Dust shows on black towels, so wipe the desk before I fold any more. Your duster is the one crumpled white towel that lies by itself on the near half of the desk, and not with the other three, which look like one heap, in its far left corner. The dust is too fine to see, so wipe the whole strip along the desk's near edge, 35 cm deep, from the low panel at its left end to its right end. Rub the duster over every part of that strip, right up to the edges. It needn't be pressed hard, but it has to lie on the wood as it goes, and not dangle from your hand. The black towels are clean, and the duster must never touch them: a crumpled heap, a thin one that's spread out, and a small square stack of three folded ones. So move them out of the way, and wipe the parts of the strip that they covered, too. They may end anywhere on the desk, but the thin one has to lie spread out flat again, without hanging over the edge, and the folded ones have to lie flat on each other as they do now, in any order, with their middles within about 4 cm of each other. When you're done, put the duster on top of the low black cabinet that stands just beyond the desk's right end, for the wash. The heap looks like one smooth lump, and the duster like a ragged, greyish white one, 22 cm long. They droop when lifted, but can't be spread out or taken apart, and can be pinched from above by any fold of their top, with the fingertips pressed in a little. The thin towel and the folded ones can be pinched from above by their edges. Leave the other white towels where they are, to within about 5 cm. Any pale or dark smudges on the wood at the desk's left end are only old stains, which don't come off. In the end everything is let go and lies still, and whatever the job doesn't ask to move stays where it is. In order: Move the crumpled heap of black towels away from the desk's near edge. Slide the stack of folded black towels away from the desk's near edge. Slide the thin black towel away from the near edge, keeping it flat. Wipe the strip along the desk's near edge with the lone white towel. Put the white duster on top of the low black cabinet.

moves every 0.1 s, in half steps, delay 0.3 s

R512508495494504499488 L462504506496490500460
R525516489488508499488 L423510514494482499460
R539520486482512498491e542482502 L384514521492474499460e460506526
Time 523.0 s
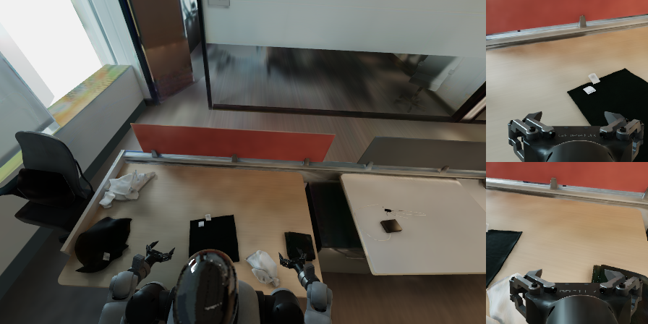C548 R573785349478556580596500526102e565748202 L407785353524558578594506467102e399738205

R547524483478514496500e604426494 L362520524488468499460e447502531
R548530479473512495500 L353522520486466499472
R548538473471512495500 L353520522488466499484
R551540471471512495500 L353518522488466499500e401436540
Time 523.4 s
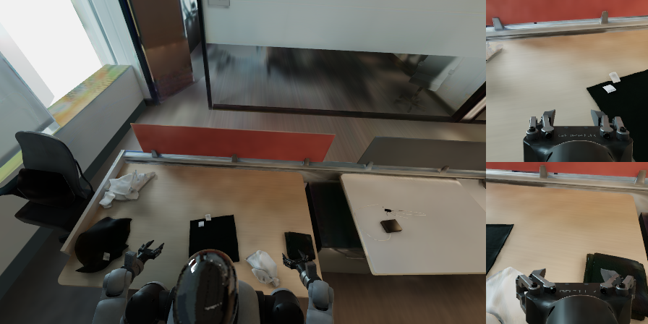C548 R579788347484564575598503518091e572744203 L391786356513562577598503481054e394739209

R554538473471514495500e611382547 L353524518486466499500e400426544
R554536475471514495500e598392559 L353524516486466501500
R552536475471512495500 L353524516486466501500
R548538479473514495500 L353520520486466499500e428452567
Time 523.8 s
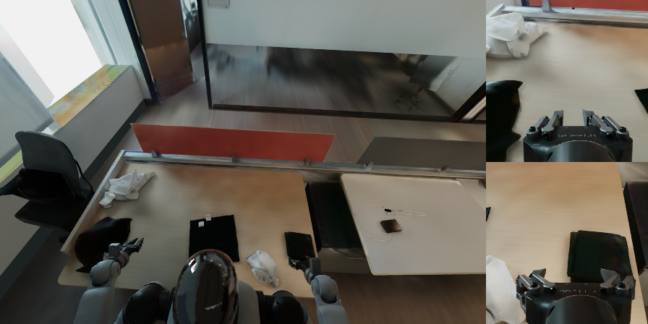C548 R589795343493577563600504506091e597721206 L362790361496568573600500505032e379734218

R543538484473514495500e564442578 L351520521486466499500e431450575
R529546491484506498500e551450567 L349526519488468499500
R522550500 L351530521488468499500
R514558497 L353534522488468497500e449462593
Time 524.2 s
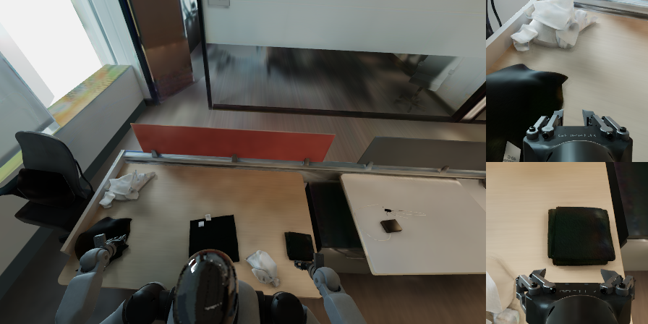C548 R599803338501588547600502494091e613706218 L334794366480575563596501529032e364725231

R506556501 L356534526489472495500e448442606
R502544502 L377530514492476499500
R504532502 L400526506494480501500
R502516502 L448516501496490500500e486468544
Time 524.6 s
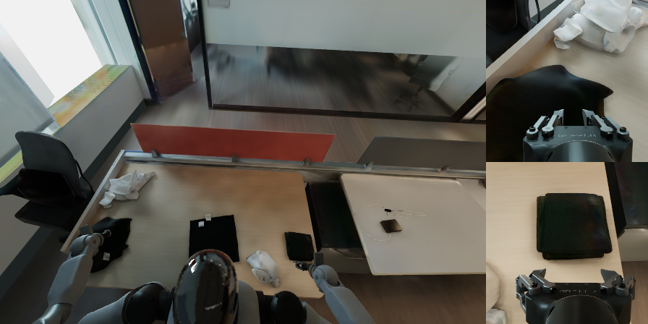C548 R602813338502590543600501493091e620700228 L307799372471580552588501548032e354718248

R502506500 L478502498e494478519
L495502494
hold
hold
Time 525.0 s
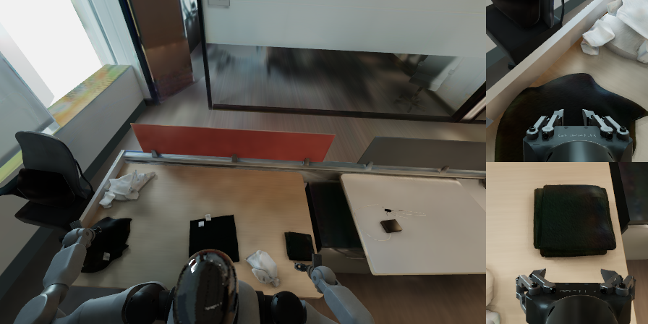C548 R602818338502591542600501493091e623701233 L291803374466582546582502557032e349711261

hold
R505524508500498498500 L500526498
R509548511500496498500 L502550498500498498500
R511558509498494500500 L499560492
R511558511498494500500 L497554494498498500500e492472541
R510538519 L497532494498498502468e495476529
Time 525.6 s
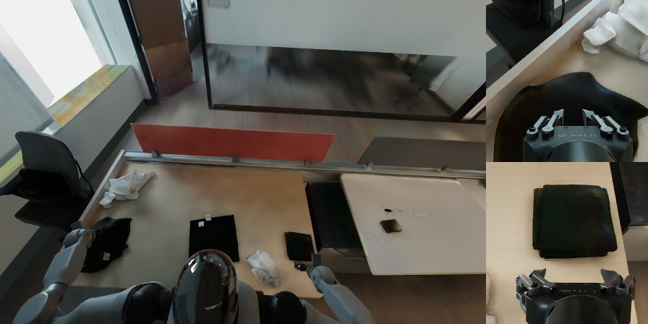C548 R603821339502590543600501494091e624701236 L291806374466582546582502557032e348710263

R504518524 L497514492498500502468
R503506532 L507482485498500500479
R503502534 L515450486496500498491
R504502520 L516434500500500500491
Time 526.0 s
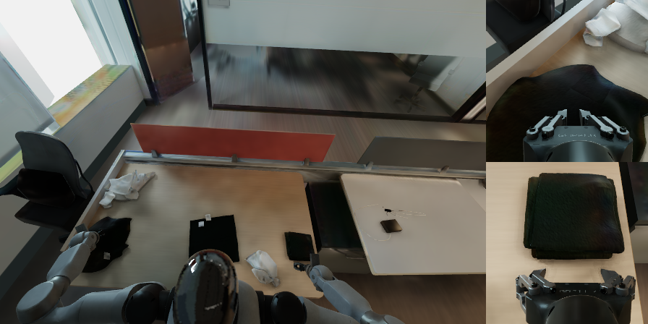C548 R604830343501591542600501497091e628700248 L291813375465581546581502558015e347706268

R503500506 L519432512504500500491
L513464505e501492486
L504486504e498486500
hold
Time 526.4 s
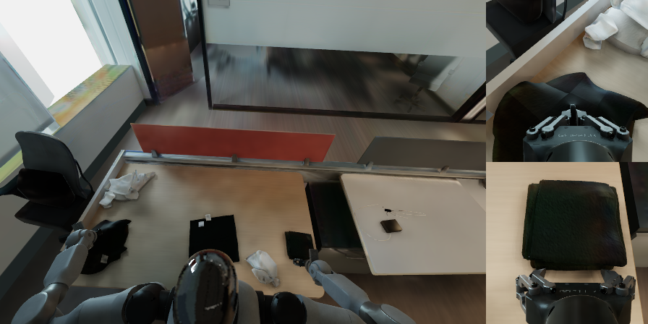C548 R605830348501590543600500497091e630700255 L293804373465583544581503559009e348709261

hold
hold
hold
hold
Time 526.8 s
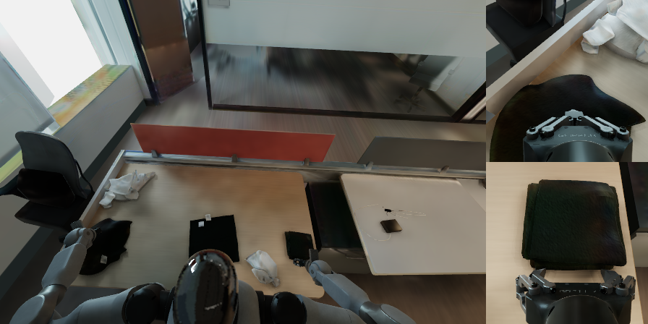C548 R605831348501590543600500497091e630700255 L294801373465582545581502559000e348708260

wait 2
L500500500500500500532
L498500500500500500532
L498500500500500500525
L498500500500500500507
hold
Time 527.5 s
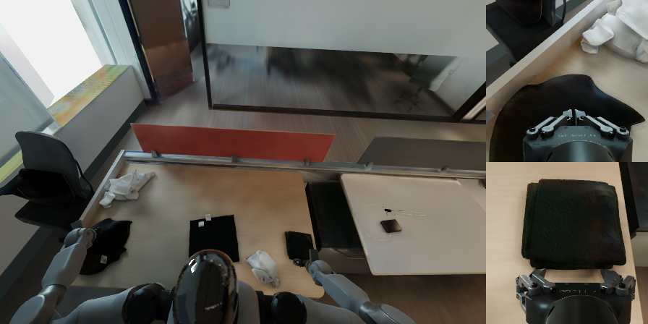C548 R605831348501591542600500497091e630700254 L294801373465582545581502559015e349708260

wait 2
L493524491496506498500
L488548479491514495500
L481556474492510497500
L482552478494504499500
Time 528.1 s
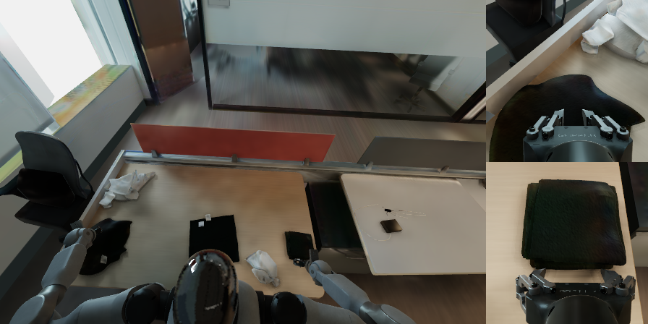C548 R605831348501591542600500497091e630700254 L294801373465582545581502559031e349708260

L493548489e494476537
L493544493e496476539
L495528492498498502469
L499516486496498500469
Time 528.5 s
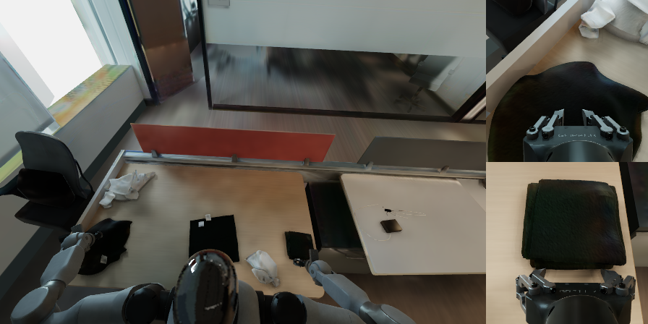C548 R605831348501591542600500497091e630700254 L292812371471585544585502552031e347705265

L502512484496500498479
L502512484496500498491
L501512486496500500491
L501512486496500500491
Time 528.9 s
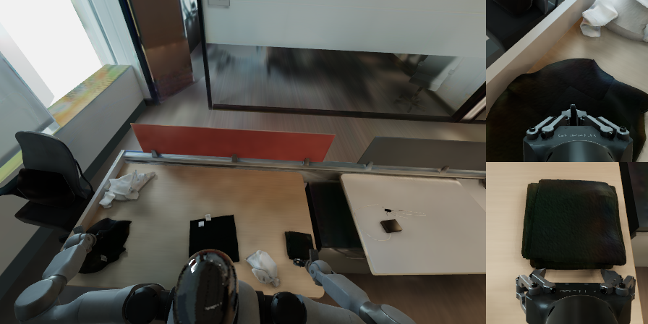C548 R605831348501591542600500497091e630700254 L291815372470584545585502553009e347702270

L503510486
L503508488
L503508488
L501506490
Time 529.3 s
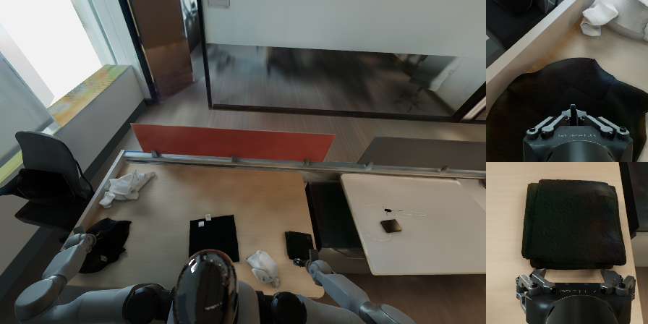C548 R605831348501591542600500497091e630700254 L291815371470584545585502552009e347702270

L501506492
L501506492
L501506494
L501506494
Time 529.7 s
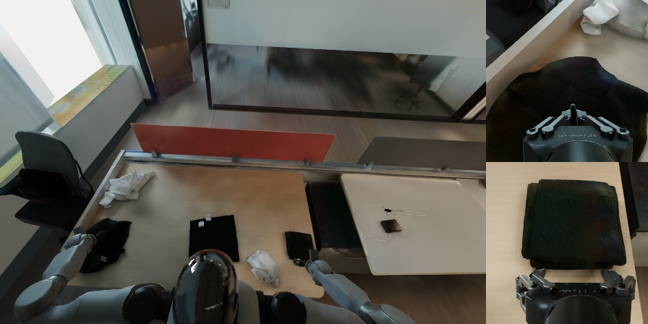C548 R605831348501591542600500497091e630700255 L291815371470585544585502552009e347702269

L501504494
L501504494
L501506494
L501506494
L501504494
L501504494
L501506494
R501500528500496500500 L508476495
R500500556 L514448497
R502498582502492500500 L524424520
R502500586502490498500 L536414541508502499491
R503500590502490498500 L560432556508504499491
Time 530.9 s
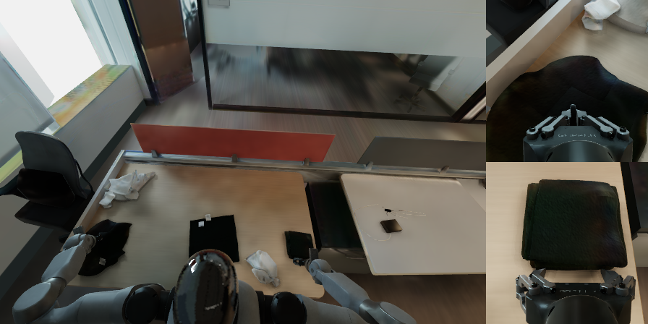C548 R605831351500591542600501498091e630700258 L292814367470586541585504553009e347703267

R499498597502492498500 L577450565506506501491e497484510
R497500609502494498500 L600464579506508499491e495476529
R492500619502494500500 L609470584506510499491
R490498626504494500500 L611472584504510502491
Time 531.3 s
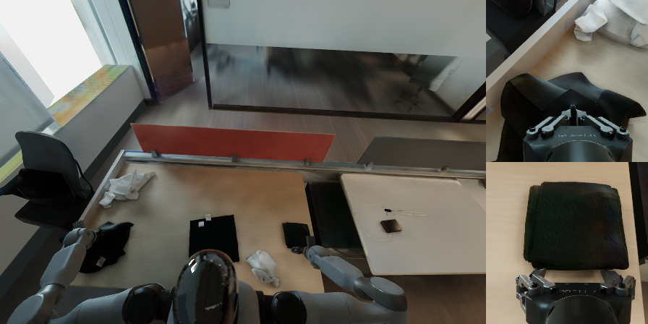C548 R604831368498590542600501503091e631698277 L300802372471586542585504552009e348705261

R492500625504494498500 L609472584506508501491
R490500624502494498500e455498611 L608474592506508499491
R490500626502494498500e448500610 L602476593504508500491
R496498621504494498500 L592476601506510501491
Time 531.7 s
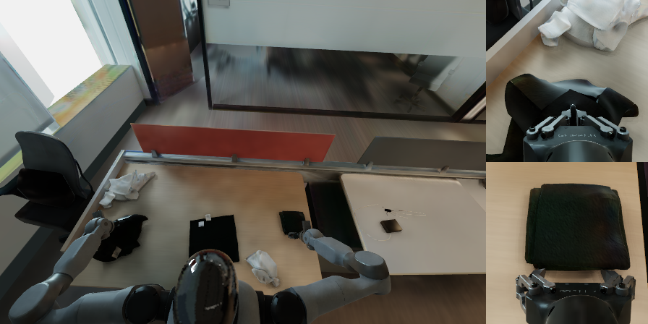C548 R602831388496590543600502507091e627697297 L318798384472586544587504549009e347702267

R495500615504494498500 L587480604506508501491
R497500591 L575486607504508502491
R497498571 L567486612504508502491
R501500534e473496533 L558488617506506499491
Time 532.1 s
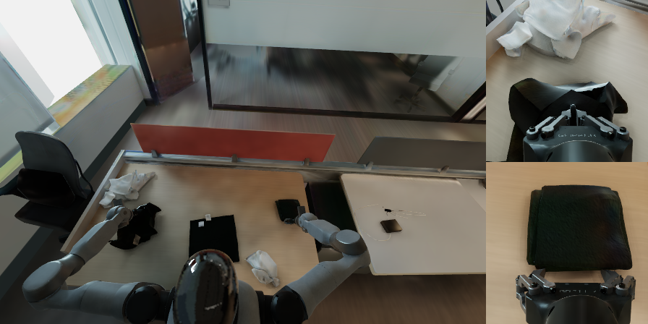C548 R598831415494589544599501511091e617698319 L341796403475585547590503543009e348698285

R501500512e482488520 L554488621506508499491
R504500502 L550486624506506501491
R502500504 L548486624506506501491
R500498504 L551486626506506501491
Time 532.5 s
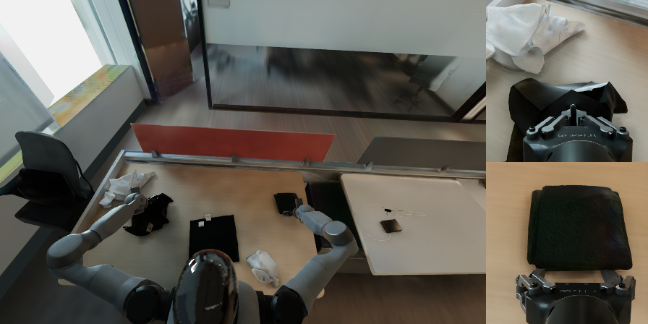C548 R597831426494589545599501512091e610700328 L356796424478584549593503536009e353694308

L548486624506506501491
Re489488511 L548490620506506499491
Re489488513 L541494613506504499491e589506590
L529518594e590518578
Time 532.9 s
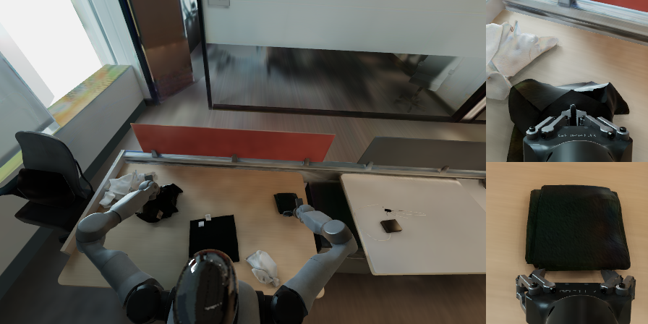C548 R598831426494589545599500512091e609699329 L368796447481584551595503530009e366694329

L518538579
L507554554
L504550540
L499538528
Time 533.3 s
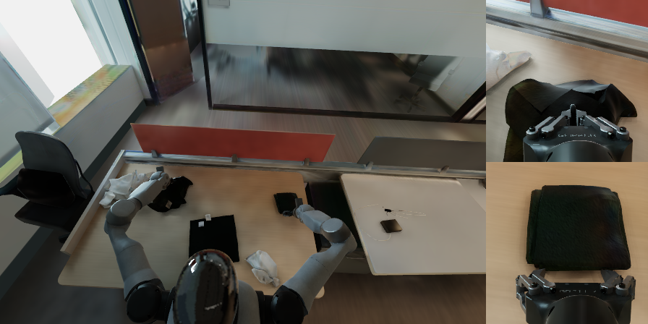C548 R598830426494589545599500513091e608698330 L378799465484583553596502526009e381697344

Re489488511 L500532518e540526516
Re489490511 L499512514e523508512
L497492512
L501490510
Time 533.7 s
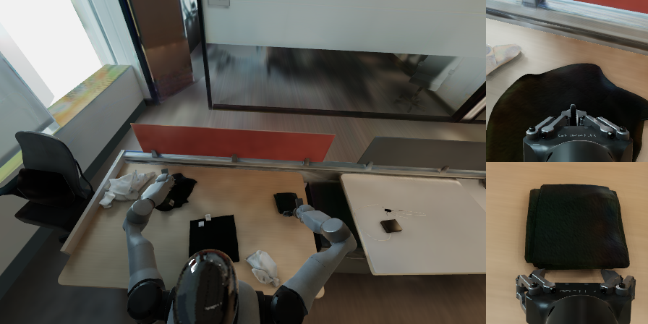C548 R598831426494589545599501512091e608697330 L379813471483583553596503527009e393708352

L503490508
L505490508
L505490510
L503492508
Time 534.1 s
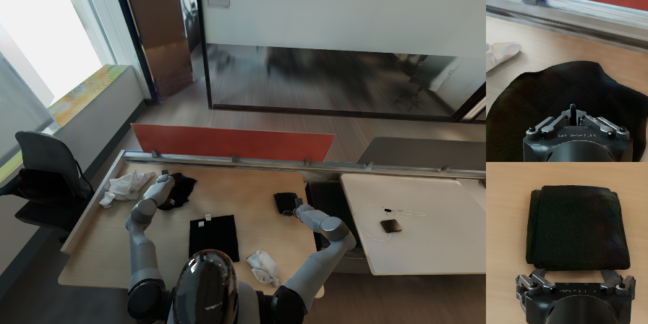C548 R598830426494589545599500513091e607696331 L379815472482583553596503528009e396709353

L503494508
L505496506
L502496502
hold
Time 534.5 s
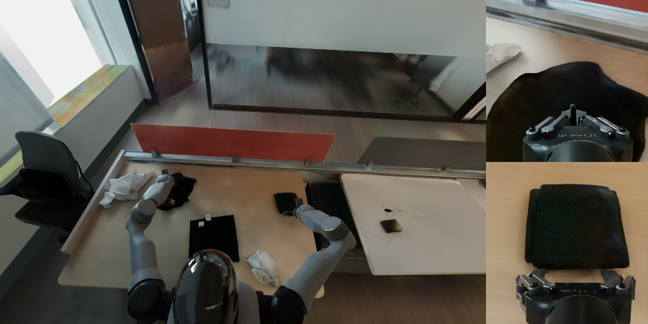C548 R598831426494589545599500512091e607696331 L379814473482582554596503528009e396709353

hold
hold
hold
L498500500500502500533
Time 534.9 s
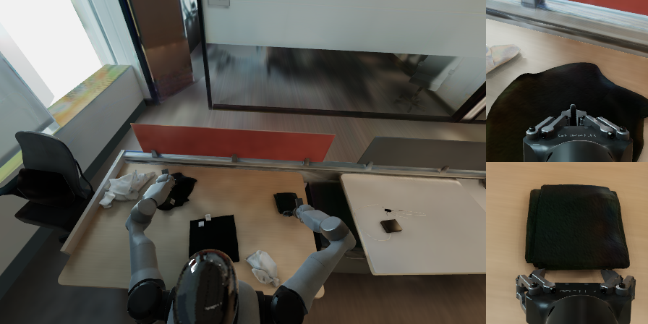C548 R598831426494589545599500512091e607696331 L380814473483582554596502528009e396709353

L498500500500502500533
L498502498500500500527
L500502498498500500509
hold
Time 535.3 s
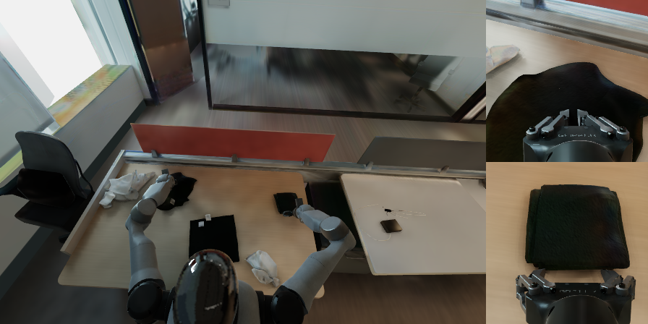C548 R598831426494589545599500512091e607696331 L380813473483582554596502527014e396709353

hold
hold
hold
R501482468 L505464491
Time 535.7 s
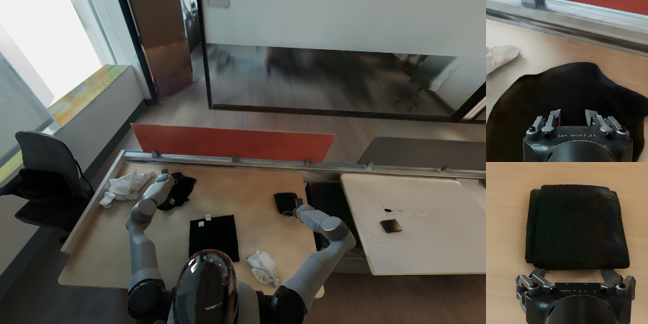C548 R598831426494589545599500512091e607696331 L379813473482582554596503527041e396709353

R502464436 L506424483
R484462423 L519412466
R459466428 L537432442
R409480449500496502460 L565476403
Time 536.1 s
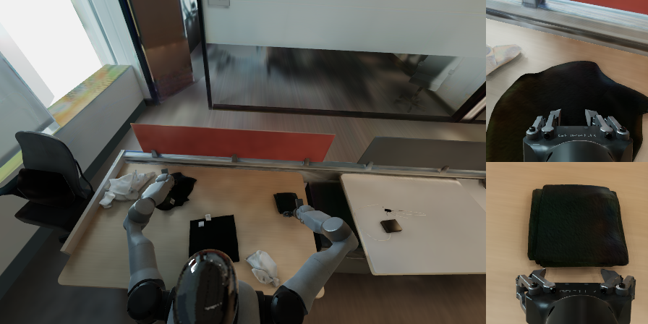C548 R598828423494589545599500512091e609694329 L379809472482583553596503528041e393705351

R378490464500496502460 L579500382e436448442
R352496468500494502462 L591518362498504498500e442464443
R349494473500494502481e481512528 L589514361
R346498469498494502492e475520535 L589514363498506498500
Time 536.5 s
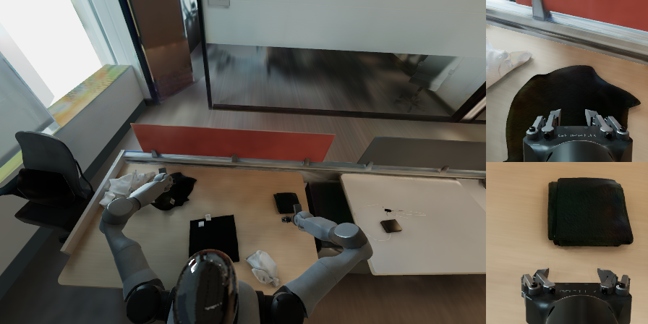C548 R588822411495589546599499512071e614687321 L384796459481581555596503529041e379690342

R348500467 L585516365498506498500
R348498469 L581524365496506498500
R348498469500494502500 L579532366496508498500
R350498468500494502500 L576540370496510498500
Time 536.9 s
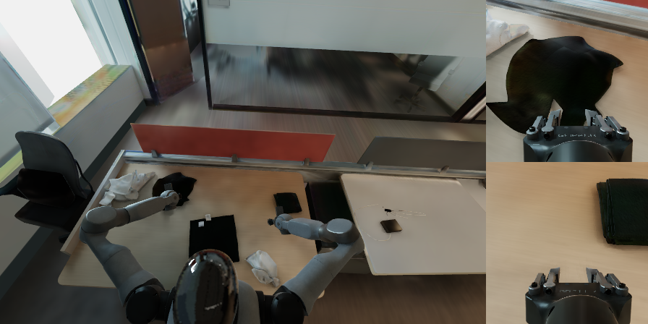C548 R560821406494589546599499514044e609689328 L399799432481582555596503529041e368686331

R352500466 L573552368494512497500
R352498468500496502500 L568558371494514497500e493532495
R352496470 L564560373494514499500e501536506
R383498473500494500500 L552552394494510499500
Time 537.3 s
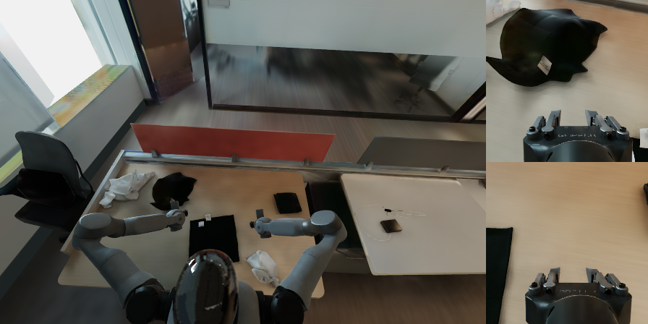C548 R534821401493588546599500515044e599692338 L411805409484582554597503525041e365687327

R410498483 L544538419494508499500
R459502494 L522518462
R484500498e483494508 L507506487
Re494490503
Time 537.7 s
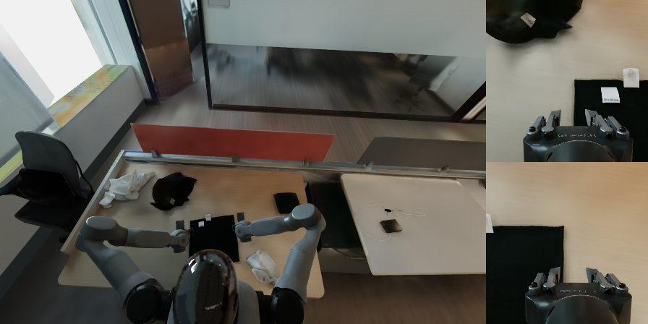C548 R506820396491588546598500518044e583697349 L423816385489585552599502517041e365693328

hold
hold
hold
R502522500 L500520502
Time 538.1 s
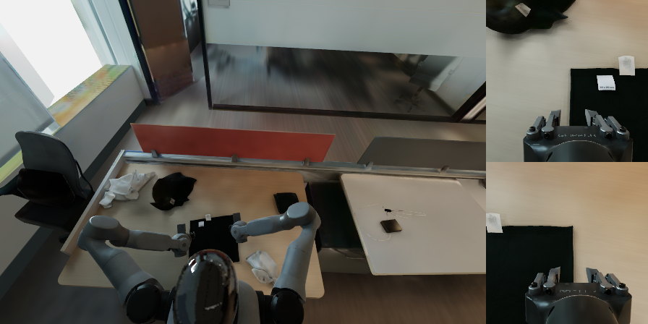C548 R501820395491588546598500518044e578697351 L426819380491585551599502515041e366695329

R502544500 L500540502
R504554496498502500500 L502550502
R504550496 L500548504500502500500e534512537
R502530500500502500460e479506508 L500528504500502500460e525500528
R502512498500500500460e483494508 L496508502500500502460
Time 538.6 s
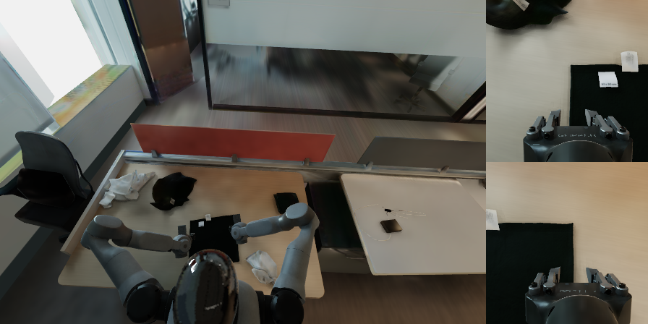C548 R501825395491588546598500518044e577700352 L426824380490585551599502515041e368697332

R504500502502500498469 L492502501500498502470
R506502501500500498488 L498502498500500500490
R502500500500500498492 L500502498500500500492
R504500500500500500492 L500502498500500500492
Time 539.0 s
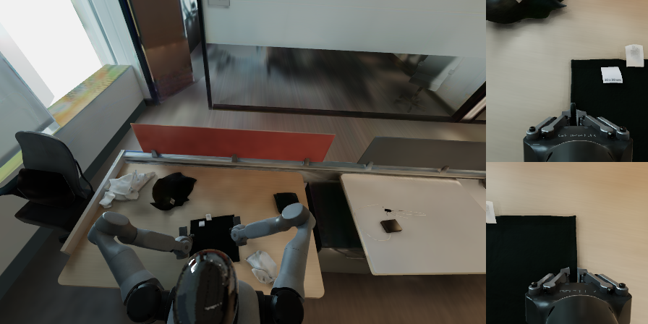C548 R501830395491588546598501517011e574702353 L427828381491585552599502514009e371698336

R502500500500500500492 L498502498498500500492
R504486500 L498488498
R502472500 L498472500
R502478502 L500478500
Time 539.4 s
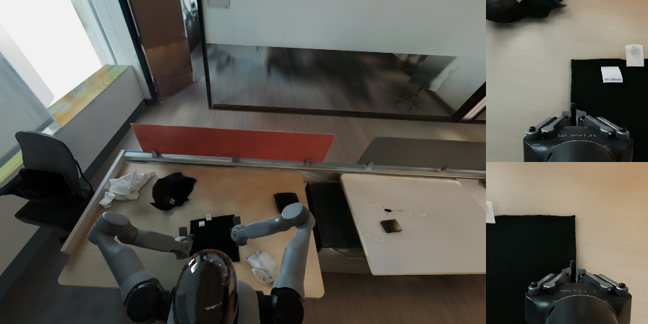C548 R501830395491588546598501517009e574702353 L427828381491585552599502514009e371697335

R502492502 L500492498e504492504
R502500498 L498500498e507494505
hold
hold
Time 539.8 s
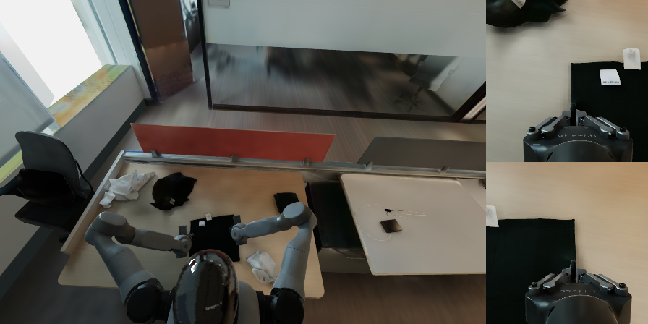C548 R501827395491588547598501518009e575699352 L427825381491585551599502514009e370695334

R507500531502502500492 L504500538502502502492
R512500563506504499492 L507500576504504502492
R518500601510506501492 L510496622508506501492
R515500615510504501492 L510500640508508501492
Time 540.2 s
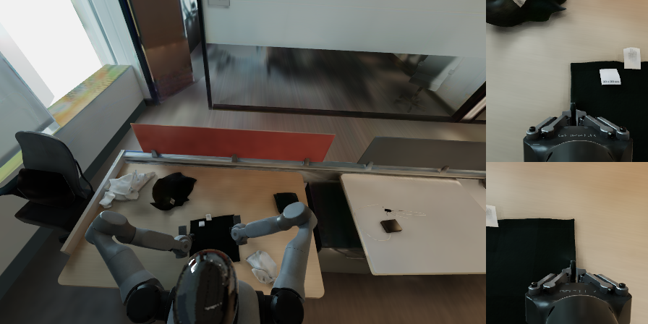C548 R502827395491588546598501518009e575699352 L427825381491586551599502514009e371695336

R520500627512504501492 L511496654510508501492
R518498627512504501492 L507496654510506501492
R520500623510504501492 L509496654510508501492
R518500625510504501492 L507496654510508501492e563510544
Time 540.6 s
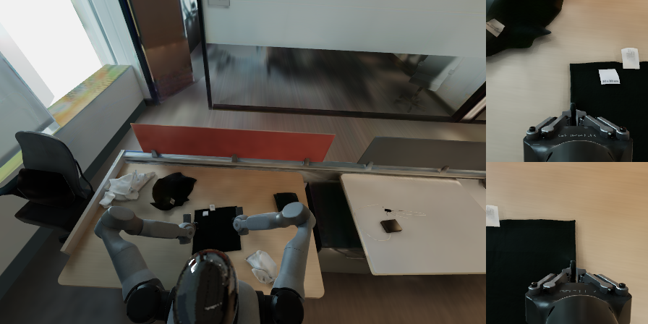C548 R505827411492586551599500515009e574700353 L430825401494584554600502509009e376695340

R518502625512506501492 L507496656510506501492e571514543
R518500623512506501492 L503494656510506503492
R516500619510504501492 L503494652510506501492
R518500619510504501492 L505492652510506501492
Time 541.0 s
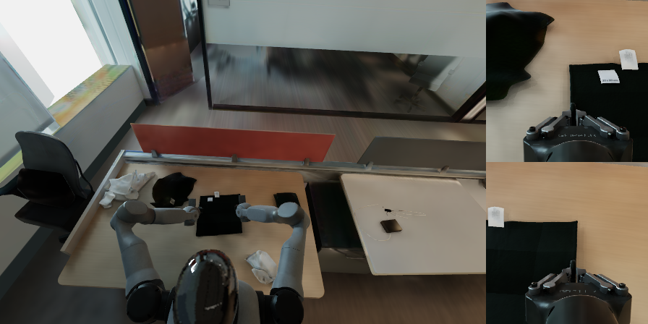C548 R509826440493581558599500512009e568705354 L434826434498580559600501501009e389698350

R513502595510504501492 L500490625508504501492
R511502571508504499492 L497488597508502501492
R503512534 L493500551e543518512
R501518510 L492510521e529508507
